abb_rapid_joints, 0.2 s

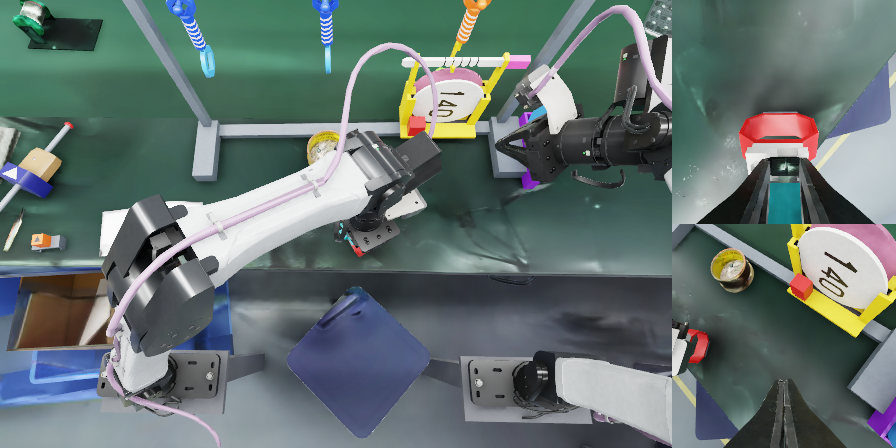R joints -3 85 71 -51 -33 -33, 343 -236 204, 38 53 -76, 65 -74 -19, 0. L joints -55 124 102 -68 0 7, 245 -30 82, 1 -1 -100, -88 -48 0, 18. Camera 55 3 715, 30 2 -95, 2 -100 -2
T_ROB_R: MoveAbsJ [-3.1,84.6,70.8,-51.3,-33.1,-32.8], vmax, fine, tool0;
T_ROB_R: g_MoveTo 0.0;
T_ROB_L: MoveAbsJ [-54.6,123.6,102.2,-68.0,0.0,6.8], vmax, fine, tool0;
T_ROB_L: g_MoveTo 18.3;

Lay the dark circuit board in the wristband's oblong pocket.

T_ROB_L: MoveAbsJ [-54.4,124.4,102.1,-67.9,0.5,7.0], vmax, fine, tool0;
T_ROB_L: g_MoveTo 14.1;
